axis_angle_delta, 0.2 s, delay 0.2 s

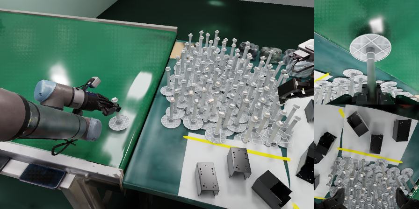R 377 -365 405, 47 2 -88, -2 100 1, 87. L 602 190 125, 42 -65 -63, 83 56 -2, 17. Camera -65 -24 792, 72 4 -69, 6 -100 0

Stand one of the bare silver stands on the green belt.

left position: -6.5 5.2 -0.5; rotation: 0.71 -0.30 0.64 2.1; gripper: 0.0
